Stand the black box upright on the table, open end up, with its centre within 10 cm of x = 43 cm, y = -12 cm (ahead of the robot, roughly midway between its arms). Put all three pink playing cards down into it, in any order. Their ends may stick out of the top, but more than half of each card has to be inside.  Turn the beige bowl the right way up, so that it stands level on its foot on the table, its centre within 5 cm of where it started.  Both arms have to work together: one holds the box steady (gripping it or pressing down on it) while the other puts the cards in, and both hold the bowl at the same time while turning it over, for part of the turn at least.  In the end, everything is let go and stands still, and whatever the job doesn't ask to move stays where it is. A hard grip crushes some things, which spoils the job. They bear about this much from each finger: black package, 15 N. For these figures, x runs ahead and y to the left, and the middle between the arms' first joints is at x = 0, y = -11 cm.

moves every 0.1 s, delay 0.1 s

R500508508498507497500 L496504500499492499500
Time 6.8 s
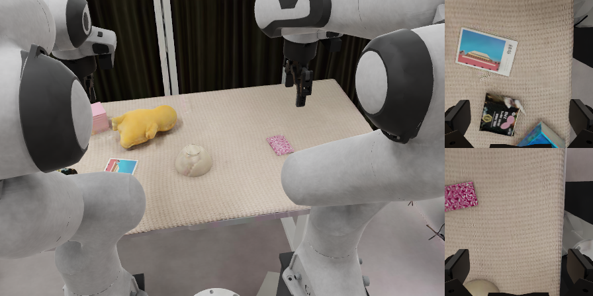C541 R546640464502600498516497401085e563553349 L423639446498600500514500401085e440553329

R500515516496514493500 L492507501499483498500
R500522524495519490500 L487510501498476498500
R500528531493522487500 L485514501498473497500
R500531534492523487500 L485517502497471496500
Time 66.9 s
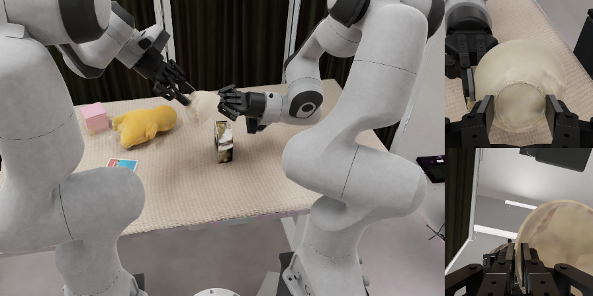C541 R489660492403477491504521402006e577572441 L479652481572568487482500402045e435548387

R501499501499500494494 L499501499498501494490
R502498501498500487494 L498502499497501487490
R503498501497500481494 L497503499496501481490
R503497501496500473494 L496505499495502475490
R504496500495501468494 L496506499495502471490
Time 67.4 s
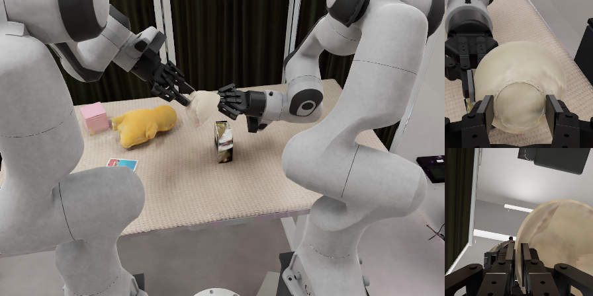C541 R489660492402482491506518402005e576569439 L478652482578562487483500401045e433549389

R505495500495501465495 L497506499495503469490
R506494499495502464495 L498507498495504468490
R507494499496502464495 L500507497495504468490
R507495498496502464495 L501508497496504468490
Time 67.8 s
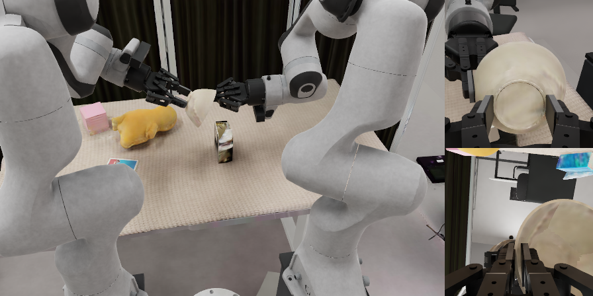C541 R489659493401511490511510401005e567558427 L476654482593535485485499401045e425555401

R507495498496502464495 L502509496496504468490
R507496497496502464495 L503509496496504468490
R506496497496502465495 L504510495496504469490
R505497497497502465495 L504510495497505469490
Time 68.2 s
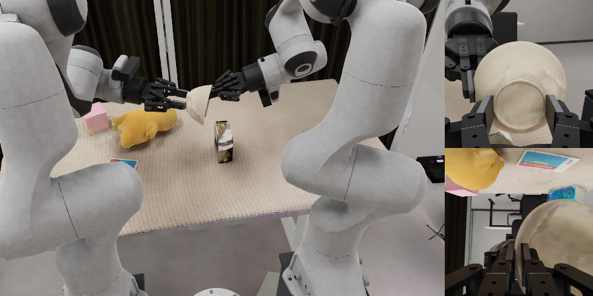C541 R489657493407535488514502401005e560552416 L476655483598510485485498401045e418562411

R505498497498502469495 L505510495498505473490
R505498498499502473495 L505509496499504477490
R504499500500502481495 L505506497500504485490
R504500500500502487495 L505504498501503491490
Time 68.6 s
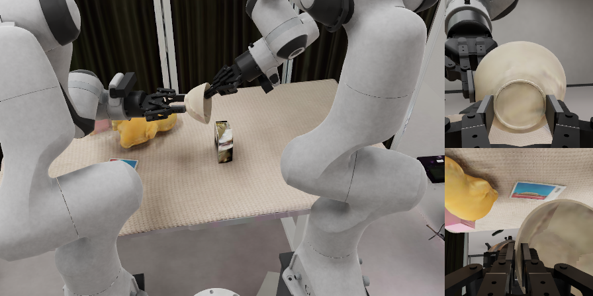C541 R490656492420558486513494401005e555548407 L476658482597483484484498401045e410572420

R504500501501502492495 L505503498502503495490
R504500501501501493495 L505502498502503497490
R503500500501501494495 L504502497502503498490
R503501500501501494495 L504502497502503498490
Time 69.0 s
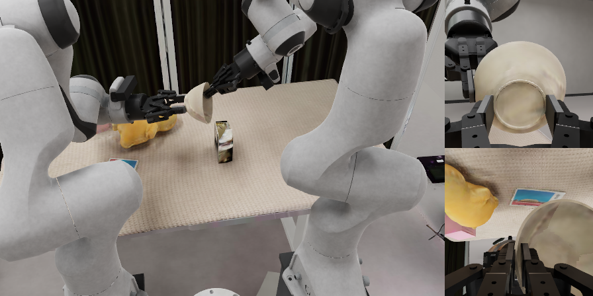C541 R490656492421560486513493401005e554548405 L476658482597481484483498401045e409575422

R503501499501501494495 L504502496502503498490
R502501499501501496495 L503502496502502498490
R501502499501501497495 L503502495
R501502498 L502502495
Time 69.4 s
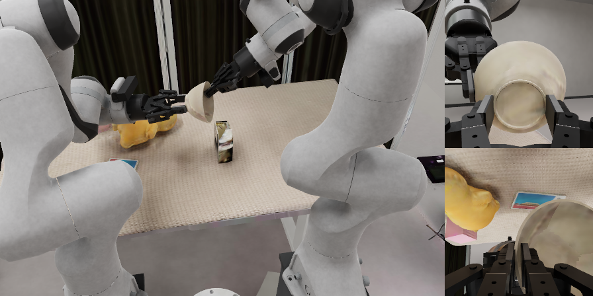C541 R490656493423562487512494401005e554548405 L477658483596479483483499402045e409576423

R501502498 L502501494
R501502498 L502501494
R501502498 L502501494
R501502498 L502501494501502500525
R501502498 L502501494501502500525
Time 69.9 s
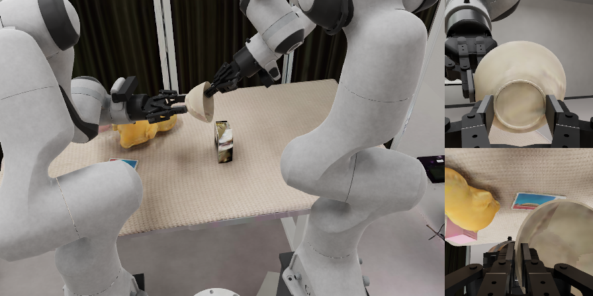C541 R490656493423562487512494401005e554548405 L477658483596479483483499402045e409576423

R501502498 L502501494501502500525
R501502498 L500504498500500501517
R500501496 L499504501500499502508
R501501495 L497505502
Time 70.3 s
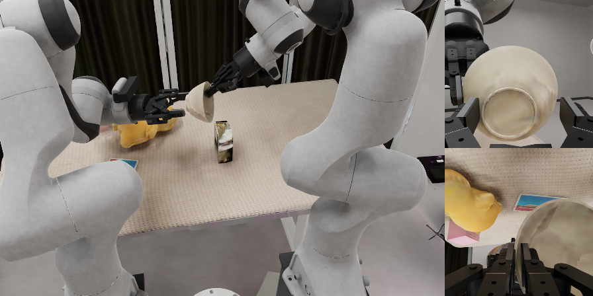C541 R490656493423563488511494401005e554548405 L478657481595478480480501402070e409576423

R501501495 L497505502
R502500496 L497505502
R502499497 L498505502
R501499499 L499504502
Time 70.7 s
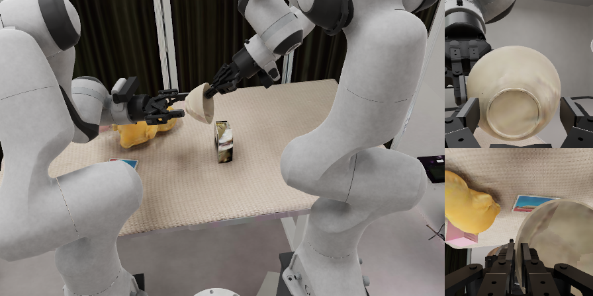C541 R490656492424563487511494401005e554548404 L477658481596478481480500402070e409577423

L500502501
hold
L486502503
L472505505
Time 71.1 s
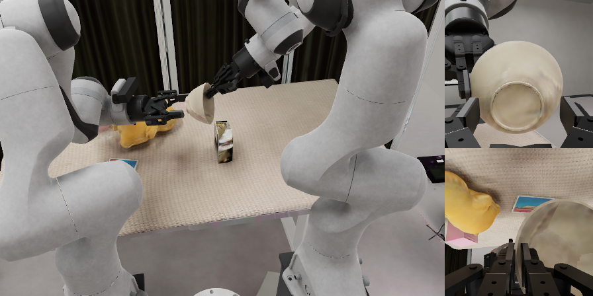C541 R491656492424564488511494401005e554548403 L477659481596479482481500402070e409577423

L466505506
R499503500498500494495 L457501509500501503500
R498506500497500488495 L453497511501501504500
R497507501497500485495 L454494511501502505500
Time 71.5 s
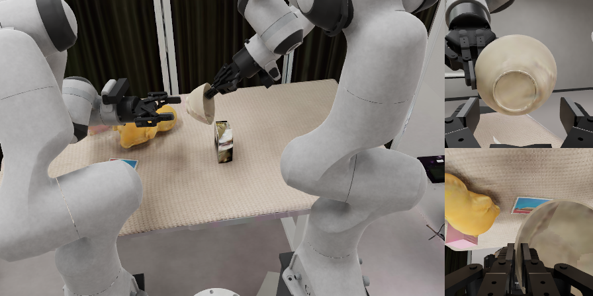C541 R491657492425565487511492401005e553547403 L468661482597484482482500402070e407577423

R494505502498499483495 L452489512500502508500
R493504503498499483495 L452486511500502511500
R494504504498500483495 L452483510500502512500
R494505505497500483495 L452479509500502514500
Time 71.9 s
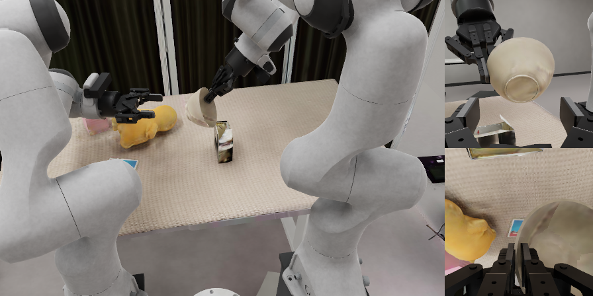C541 R490659491438577484509487401005e552547402 L455662486598494482482502402070e404576421

R494505505497500482495 L451477509500501516500
R493506505497500483495 L453478508500501516500
R491507506496500483495 L453478508501501517500
R490509507496500483495 L453479508501501517500
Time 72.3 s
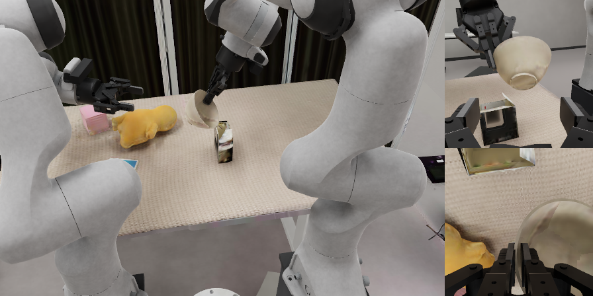C541 R490661490457588482506483402005e551548403 L439657489598512482481502402070e404572416

R489510508496500484495 L455481508501500517500
R488511508495500485495 L454482509501500517500
R488512508494500484495 L453483510500499518500
R488511507494500485495 L455484510500499517500
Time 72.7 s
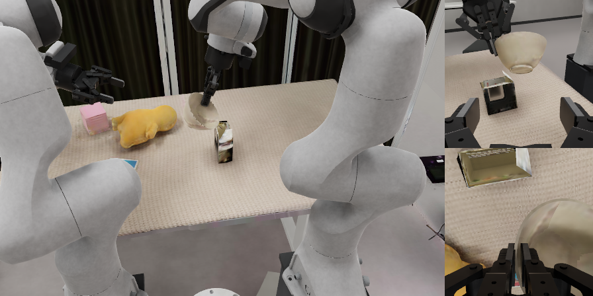C541 R488662490472594481502481402005e550548405 L428653490594527482480502402070e405569413

R487512506492500482495 L468487508499499512500
R487512505492500479495 L482491506499499507500
R486514505491500476495 L493495503498499503500
R485516506491500475495 L498498502
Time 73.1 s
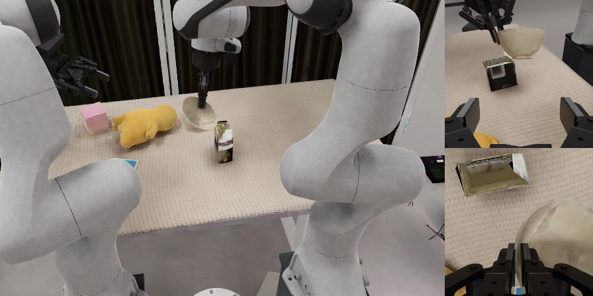C541 R485665490495597477497477403005e548552414 L418650493591539483480502402070e405567412

R486520508491501474495 L499498501
R487523510491501474495 L499498502
R488530510491501473495 L499498502
R488536511491502473495 L499498502
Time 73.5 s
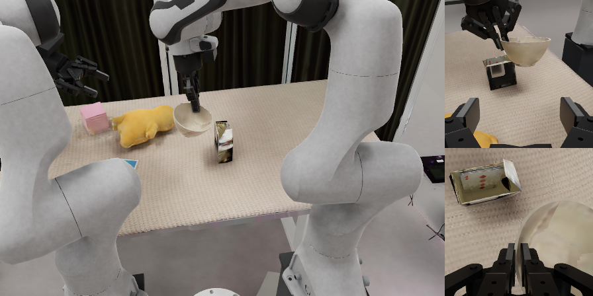C541 R481668489520594472490474404005e542559426 L418650493591539482481500402070e405567412

R489545511492502477495 L499498502
R491553511492502481495 L499498501
R495550511493501486495 L498499501
R499549510494501491495 L499500500
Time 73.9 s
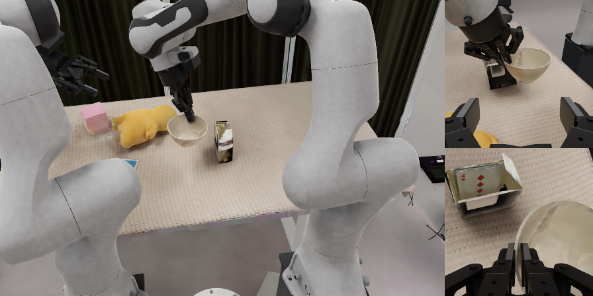C541 R478680489537587468484472405005e534570437 L418650493590539482481500402070e405567412

R501544509496501494495
R503538508497501496495
R503532507498500497495
R501526507
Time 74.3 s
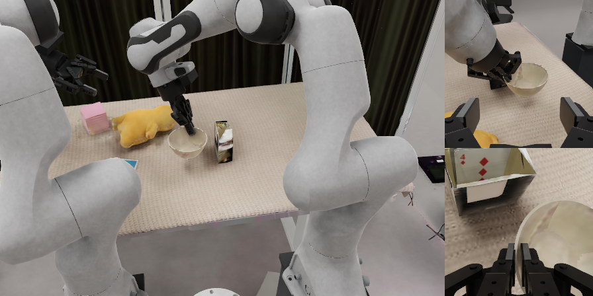C541 R478690490540585465482470406005e530577442 L418650493590539483481500402070e405567411

R500524507
R500522507
R500522507
R501519507
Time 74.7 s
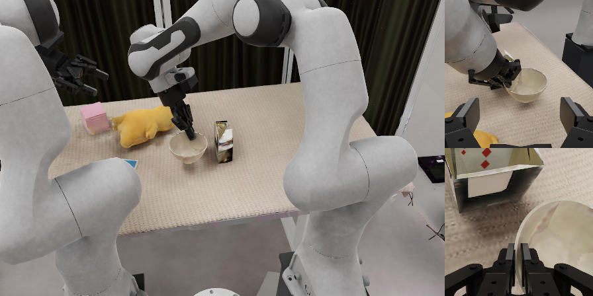C541 R478694490541584465482470406005e529579444 L418650493590539483481500402070e405567411

R501519506
R501519506
R501518506
R501518506
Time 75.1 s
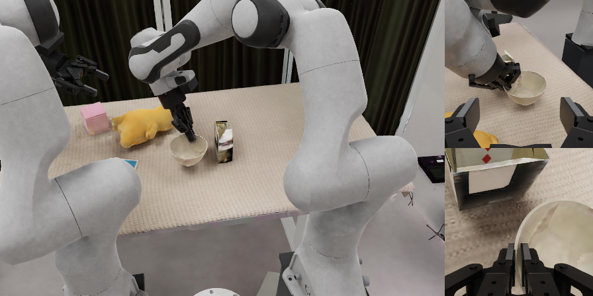C541 R478696490541584465482470406005e529580444 L418650493590539482481499402070e405567412

R501518506
R501516506
R501514506
R501513506
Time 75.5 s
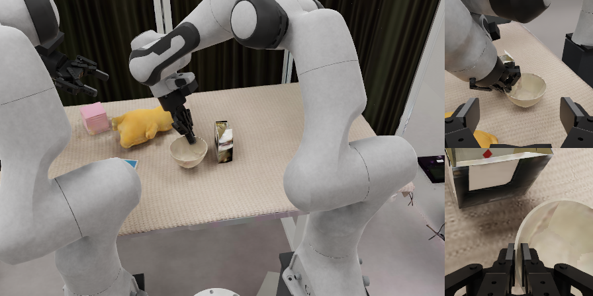C541 R478698490541584465482470406005e529581445 L418650493590539482481499402070e405567412

R501512506
R501511505
R501508504
R500504502
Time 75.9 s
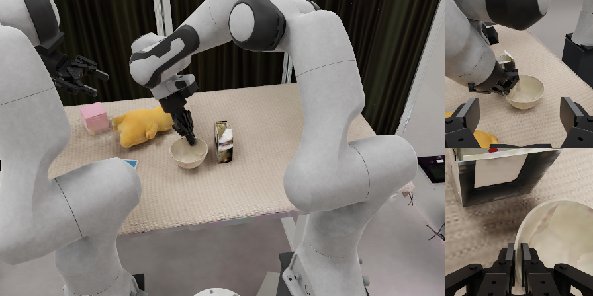C541 R478700491541584465481470406005e528583446 L418650493590539482481499402070e405567412

R500503501
R501503501
R501503501
R501503501499500500535
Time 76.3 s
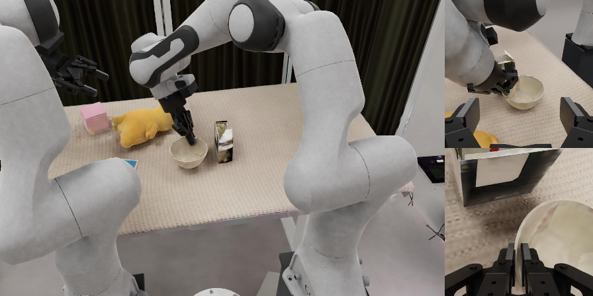C541 R478700491541584465481470407005e528583446 L418650493590539482481499402070e405567412

R501503501499500500535
R501503500499500500532
R501501500499500500523
R500498499500499501513
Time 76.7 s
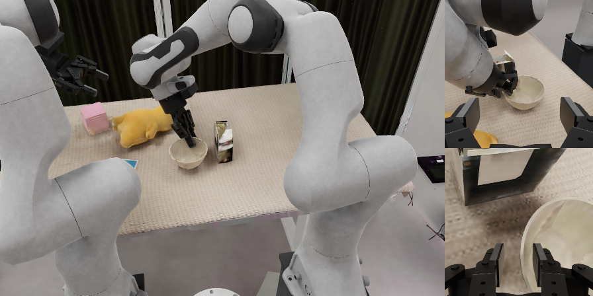C541 R478702492541584464481469407031e528584446 L418650493590539482481499402070e405567412

R500495499
R500495499
R500495499
R501495499
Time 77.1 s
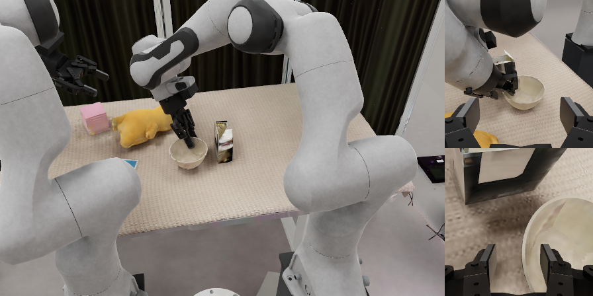C541 R478702492541584464481469407040e527585447 L418650493590539482481500402070e405567412

R501496498
R501497498
R501498497
R502500496
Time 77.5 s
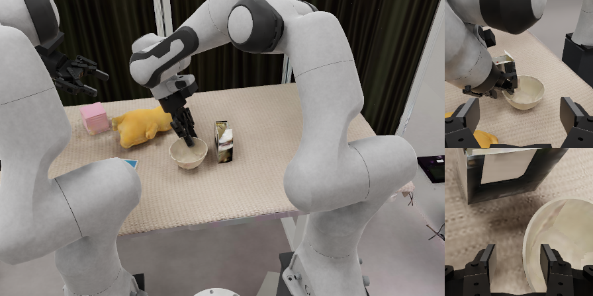C541 R478701493541584465482469407040e528584446 L418650493590539482481500402070e405567412

R496488502
R489475508
R484460512
R482448514
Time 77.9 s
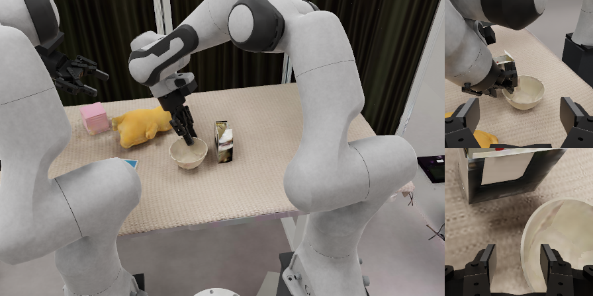C541 R477697494541585466483471406040e527583445 L418650493590539482481500402070e405567412

R485437510
R489432505497502499500
R493450500496502500500
R496470498496502500500
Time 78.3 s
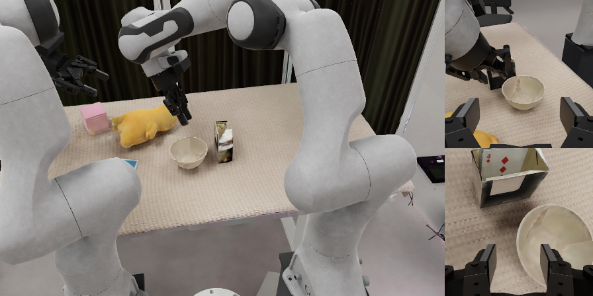C541 R474681497542585468483472405040e527580443 L418650493590539482481500402070e405567412

R497489497496502500500
R498499495495502500500
R498502495495502500500
R497502495495503500500
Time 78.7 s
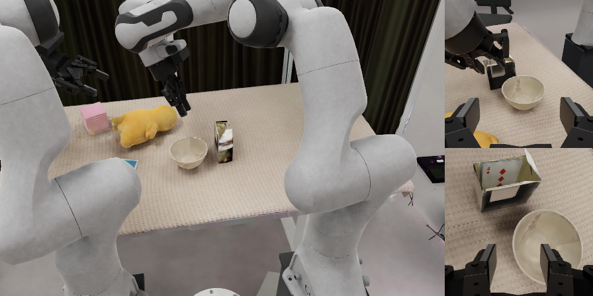C541 R473675497542585468484473405040e527578441 L418650493590539482481500402070e405567412

R497502498496502500500
R497502501
R497502503
R498501502
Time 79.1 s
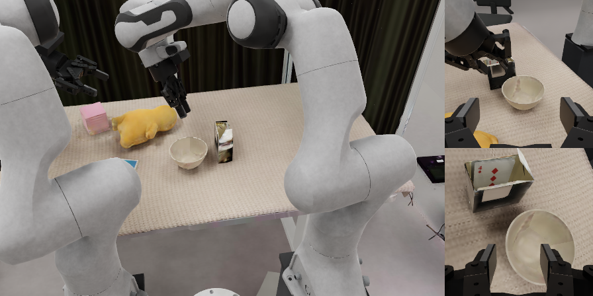C541 R473676496541584464482469407040e527579442 L418650493590539482481500402070e405567412

hold
hold
hold
hold
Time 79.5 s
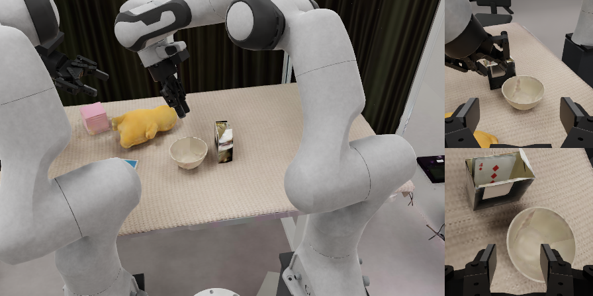C541 R472676497541584464482469407040e526580443 L418650493590539482481500402070e405567412

hold
hold
hold
hold
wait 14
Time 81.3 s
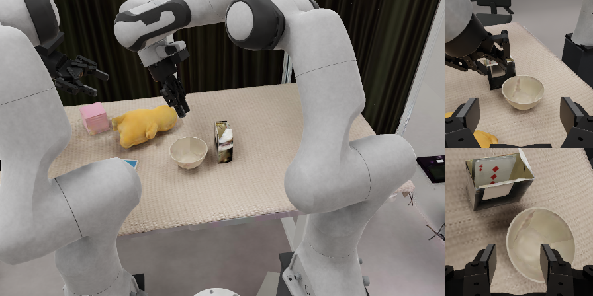C541 R473676496541584464482469407040e526580442 L418650493590539482481500402070e405567412

hold
hold
hold
hold
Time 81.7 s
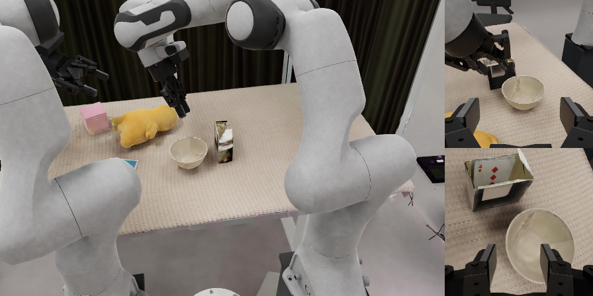C541 R473676496541584464482469407040e526580442 L418650493590539482481500402070e405567412

done
